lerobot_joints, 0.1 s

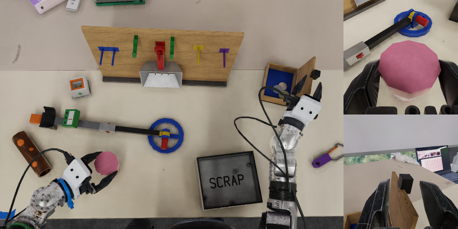R joints -24 -21 -10 9 13 5 -22, 404 -309 137, 88 -46 7, -46 -89 1, 33. L joints 3 91 -47 -6 -61 -38 -25, 216 193 73, 57 -70 -42, -77 -63 1, 57. Camera 72 33 959, 29 0 -96, 0 -100 0
{"right_j1.pos": -23.6, "right_j2.pos": -20.8, "right_j3.pos": -9.7, "right_j4.pos": 9.3, "right_j5.pos": 13.5, "right_j6.pos": 4.6, "right_j7.pos": -22.3, "right_grip.pos": 41, "left_j1.pos": 3.5, "left_j2.pos": 91.5, "left_j3.pos": -46.5, "left_j4.pos": -6.4, "left_j5.pos": -61.4, "left_j6.pos": -37.6, "left_j7.pos": -25.0, "left_grip.pos": 71}

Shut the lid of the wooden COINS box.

{"right_j1.pos": -30.2, "right_j2.pos": -22.4, "right_j3.pos": -10.6, "right_j4.pos": 23.6, "right_j5.pos": 12.8, "right_j6.pos": -2.3, "right_j7.pos": -19.0, "right_grip.pos": 43, "left_j1.pos": 5.6, "left_j2.pos": 95.2, "left_j3.pos": -44.0, "left_j4.pos": 1.0, "left_j5.pos": -73.0, "left_j6.pos": -44.5, "left_j7.pos": -32.3, "left_grip.pos": 21}
